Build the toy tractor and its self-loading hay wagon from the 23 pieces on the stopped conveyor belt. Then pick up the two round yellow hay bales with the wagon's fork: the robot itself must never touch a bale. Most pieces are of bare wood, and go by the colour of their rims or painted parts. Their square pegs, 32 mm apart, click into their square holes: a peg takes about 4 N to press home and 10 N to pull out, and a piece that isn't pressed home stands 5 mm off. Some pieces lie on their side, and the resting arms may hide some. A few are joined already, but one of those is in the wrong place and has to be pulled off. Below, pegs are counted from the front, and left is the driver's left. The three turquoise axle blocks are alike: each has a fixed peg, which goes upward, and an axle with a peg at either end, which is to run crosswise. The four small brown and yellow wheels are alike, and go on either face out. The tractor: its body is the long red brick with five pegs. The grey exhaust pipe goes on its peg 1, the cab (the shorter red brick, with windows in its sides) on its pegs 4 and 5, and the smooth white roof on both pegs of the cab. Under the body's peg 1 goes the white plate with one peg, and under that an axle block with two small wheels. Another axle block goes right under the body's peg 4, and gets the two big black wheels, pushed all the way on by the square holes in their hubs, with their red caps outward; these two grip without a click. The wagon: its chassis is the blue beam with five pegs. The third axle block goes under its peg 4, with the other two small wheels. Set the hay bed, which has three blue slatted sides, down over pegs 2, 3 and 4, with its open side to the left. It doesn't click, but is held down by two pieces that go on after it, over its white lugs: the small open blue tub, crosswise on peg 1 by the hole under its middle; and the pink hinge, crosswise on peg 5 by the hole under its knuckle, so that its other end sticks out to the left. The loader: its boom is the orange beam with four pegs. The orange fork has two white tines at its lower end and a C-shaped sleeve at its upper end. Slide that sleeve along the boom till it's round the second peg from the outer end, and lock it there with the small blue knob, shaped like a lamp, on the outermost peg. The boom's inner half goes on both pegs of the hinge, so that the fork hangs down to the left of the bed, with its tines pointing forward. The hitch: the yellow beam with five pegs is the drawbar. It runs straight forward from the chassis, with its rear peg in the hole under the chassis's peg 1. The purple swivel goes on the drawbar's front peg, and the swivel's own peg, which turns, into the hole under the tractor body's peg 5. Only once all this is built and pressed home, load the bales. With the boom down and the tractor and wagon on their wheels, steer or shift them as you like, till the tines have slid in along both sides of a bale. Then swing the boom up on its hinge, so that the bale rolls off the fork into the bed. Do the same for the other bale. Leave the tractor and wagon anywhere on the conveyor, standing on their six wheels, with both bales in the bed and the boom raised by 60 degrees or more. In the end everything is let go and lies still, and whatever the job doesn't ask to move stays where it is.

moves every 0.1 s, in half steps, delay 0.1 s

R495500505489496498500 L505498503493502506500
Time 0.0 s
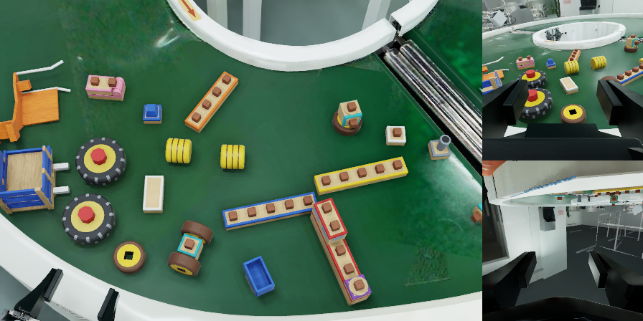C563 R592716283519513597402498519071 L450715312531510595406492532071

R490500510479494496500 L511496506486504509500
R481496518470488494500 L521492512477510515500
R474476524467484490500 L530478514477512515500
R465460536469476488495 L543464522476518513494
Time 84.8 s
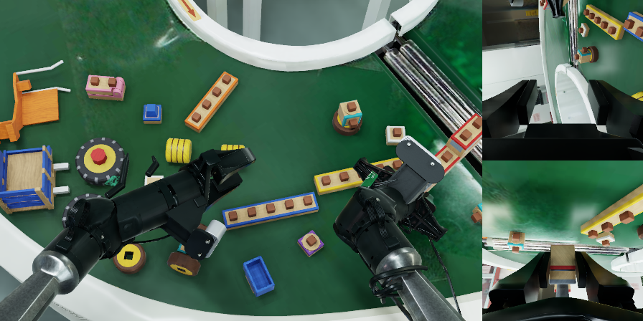C563 R575734353552571547432501573031 L507704350580531551529405511052

R493566493
R487560499
R490552500
R491532508502498502490
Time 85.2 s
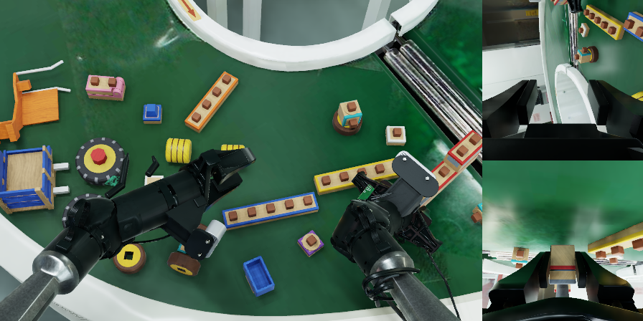C563 R575743351554571545433503574031 L507704350580531551529405511052

R493518514505498503490
R494512511
R495514507
R496512503
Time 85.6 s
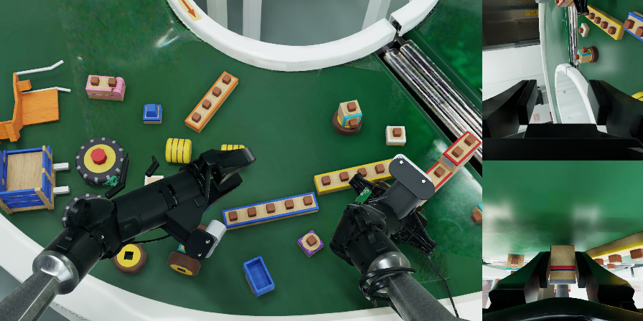C563 R575746352552571547432501573031 L507704350580531551529405511052

R498510500
R500508498
R500508498
R500508498
R500506498
R500506498
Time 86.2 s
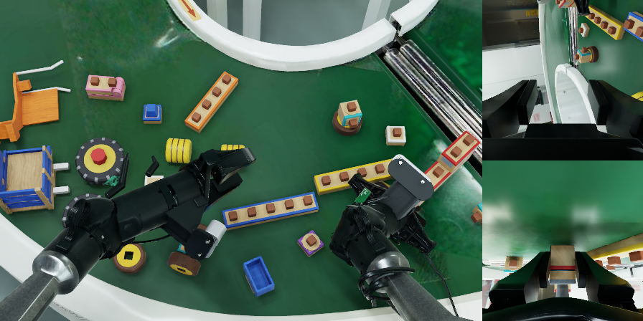C563 R575747353552571548432501573031 L507704350580531551529405511052

R500504498
hold
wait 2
R500500500498500500522
R500502500498500500522
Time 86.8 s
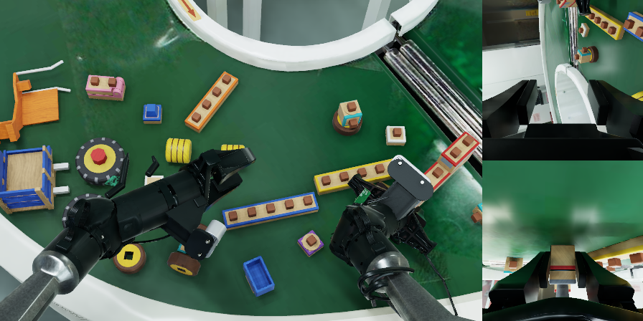C563 R575747353552571548432501573033 L507704350580531551529405511052

R500500500500502500517
hold
hold
hold
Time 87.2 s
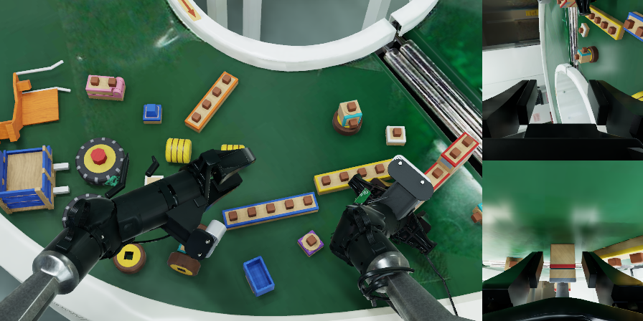C563 R575747353552571548432501573052 L507704350580531551529405511052

hold
L478490513497488495500
L456478525494476491500
L427468540490460484500
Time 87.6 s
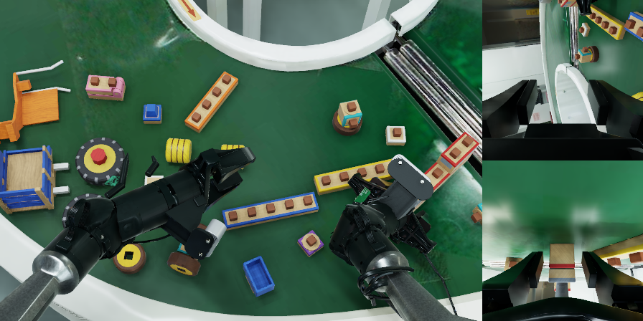C563 R575747353552571547432501574052 L506703351580530553528405512052

L405464546488450480500
L387466544485444477500
L377466540483442475500
R485484489 L371472529482442471500
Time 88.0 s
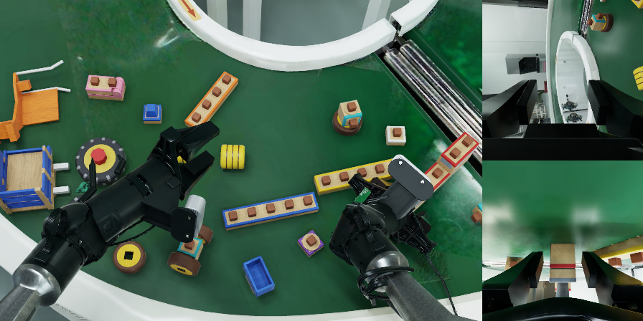C563 R575747353553571547433501574052 L492696358567525570511403523052

R473468477 L370476523481442469500
R450456474502494500500 L369484511481442467500
R432448475504488497500 L370488502481444465500
R402450479507480494500 L374494491481446465500
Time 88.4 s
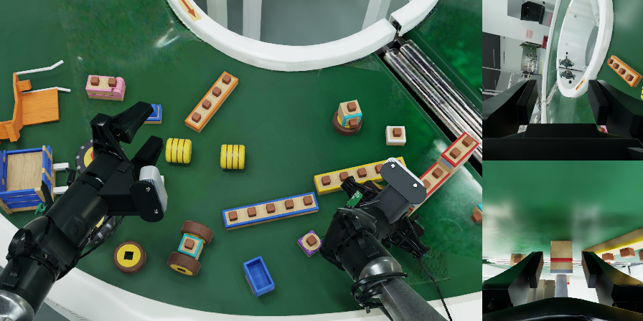C563 R570743350552571548432501574052 L471691362543522587483407532052

R377452480509474492500 L378498484480448463500
R358452482512468491500 L383506475482450463500
R349448482516464490500 L387512468482452463500
R365452487519468492500 L405518466485458466500
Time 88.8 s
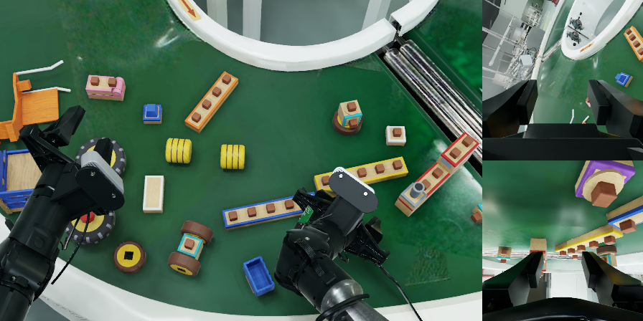C563 R549737346547567558422500563052 L450689359519524595451418531052

R381458490517472492500 L422520467486464470500
R413470493513478493500 L444518475490474480500
R436478495511482494500 L459516480493482487500
R467484499509490494500 L478512490495492497500
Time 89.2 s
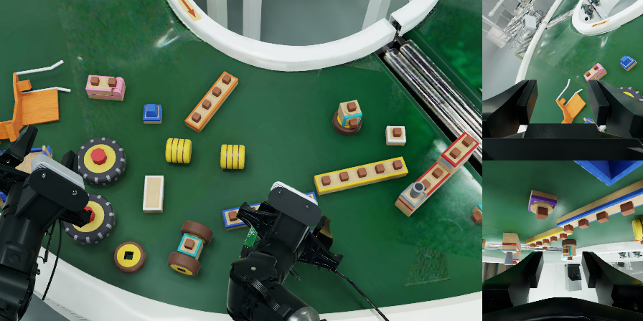C563 R529731343538561569413498549052 L437691353504529596430433523052

R486488503505494495500 L489510496
R499490506505498497500 L496508501500502508500
R501490506 L498506502500504510500
R501490506 L499506504500504512500
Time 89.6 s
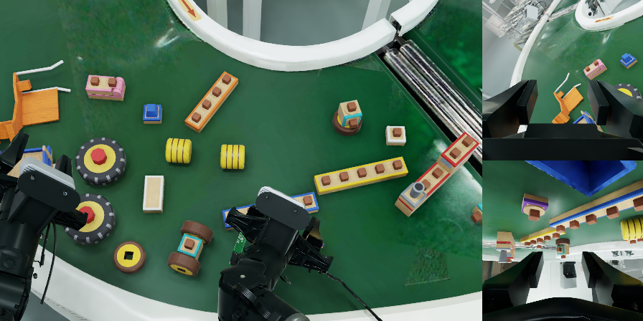C563 R526731343537560571412498547052 L435692352502530595426437521052

R501490506 L499506504500504512500
R501494504 L499504504500504510500
R500496502 L501502504502504508500
L503500505
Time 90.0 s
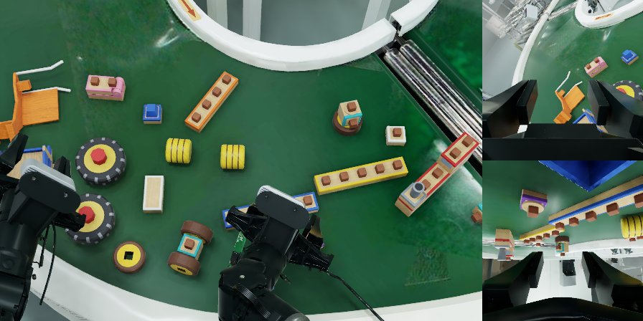C563 R526730343537559572412498547052 L435692352501530595428434522052

L503502504
hold
hold
hold
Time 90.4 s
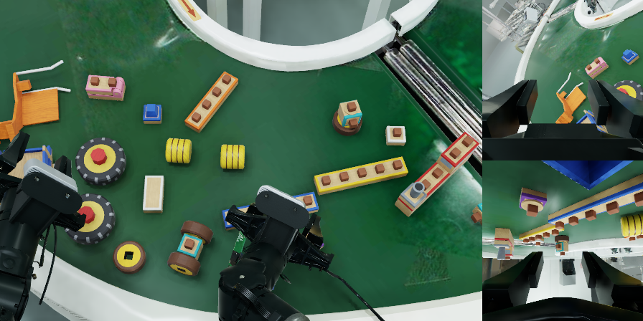C563 R526730344537558573411498546052 L435692352502530595429433522052

hold
R481498498502496498495 L491502494498494492500
R464494493504492497495 L481506488495488487500
R430490488508484498500 L466512474493480477500
R409484484510480500500 L453516463492474469500
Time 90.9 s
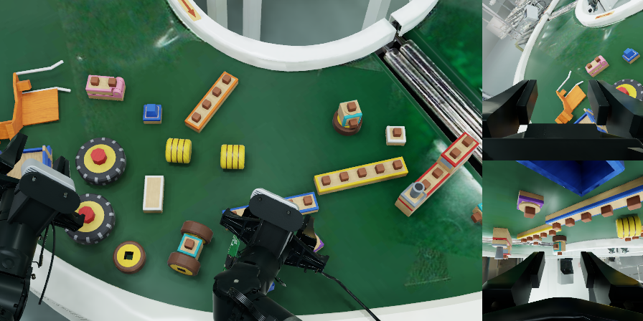C563 R522730343535557574410499544048 L434693352500530595427435521052

R381484476514474499500 L446524446489466457500
R363484469518470498500 L442532436486460450500
R363490461518470500500 L449540429484458444500
R371494459516472501500 L456546425486460442500
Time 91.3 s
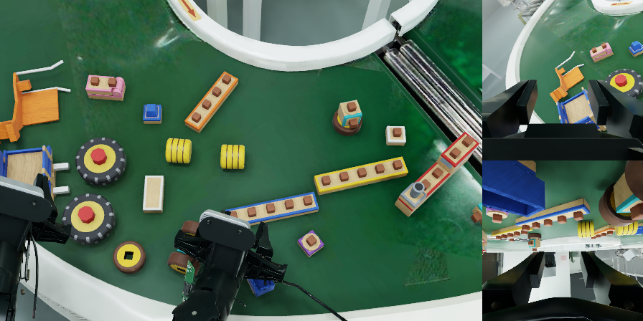C563 R503729338523551583404497529047 L425696343489536593412453508052

R396496462513478503500 L469548429488462441500
R415494466511484504500 L480548433488466443500
R445490479509490504500 L490542441489472449500
R465488487507494503500 L498540449491476455500
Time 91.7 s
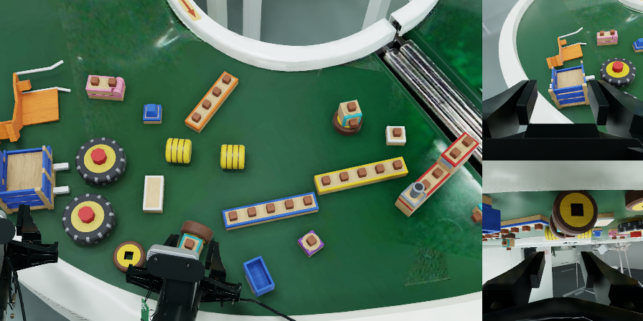C563 R485731331512546588401496515047 L420702332482545587402481490052

R485484497 L504534460492482463500
R496482503 L508530468492486469500
R502490512500502498500 L506522480494492481500
R506498519495502495500 L506516489496496489500
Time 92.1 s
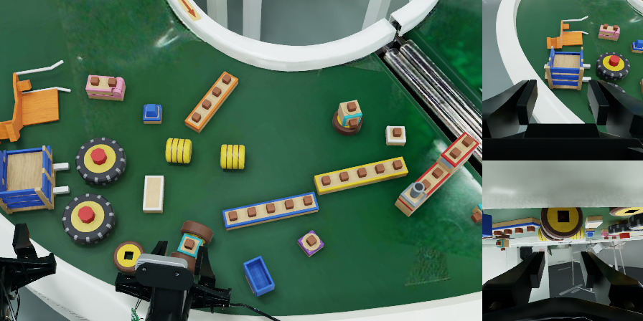C563 R482731329510545589401495513047 L419706326482550585402499480052

R511508522492502491500 L503512495494500493500
R515516521489502488500 L504512497495500495500
R508520511490502490500 L504510497
R502522502492500491500 L506508499
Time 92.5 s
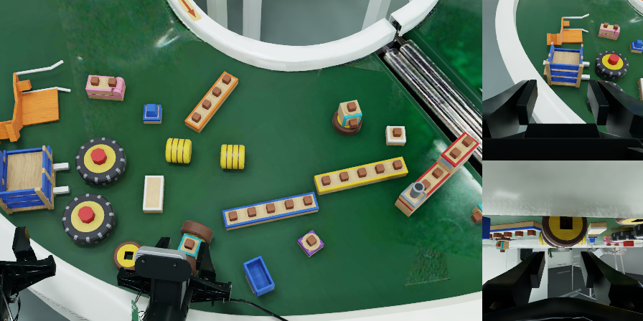C563 R483735332513548587401501514047 L419707325482551584402502479052

R502510500495500495500 L504508499
L502504500
R500492500
R500492500
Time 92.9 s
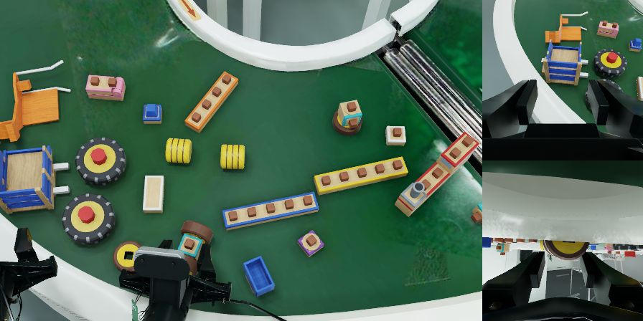C563 R483738332514550586401505514047 L420707324483552584402503479052

R500492500
R500492500
R500492502500500502460
R500492502500500502460
